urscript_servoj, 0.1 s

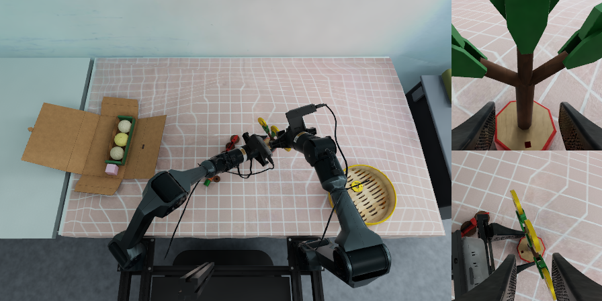R joints 11 79 -67 7 45 -10, 360 -207 221, 56 19 -81, 32 -95 0, 28. L joints -47 132 -83 29 -25 -22, 389 -183 58, 47 -79 -39, -86 -51 0, 51. Camera 6 -21 1016, 35 0 -94, 0 -100 0
servoj([0.1834, 1.3737, -1.1612, 0.1255, 0.7939, -0.1829]) # right
rq_move(184) # right
servoj([-0.8235, 2.3008, -1.4568, 0.5126, -0.4339, -0.3926]) # left
rq_move(124) # left

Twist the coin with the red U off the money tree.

servoj([-0.8278, 2.3287, -1.5007, 0.5107, -0.3991, -0.4032]) # left
rq_move(126) # left
